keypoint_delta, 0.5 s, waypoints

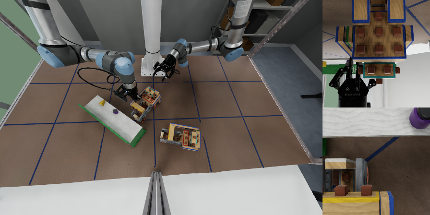R -164 640 352, -3 100 -4, -83 -1 55, 16. L 1 524 462, -55 26 -80, 82 0 -57, 72. Camera 809, 4 91 42, 100 -5 0

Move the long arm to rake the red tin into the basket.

R500500501513500493488500510 L500500500504500497496500503
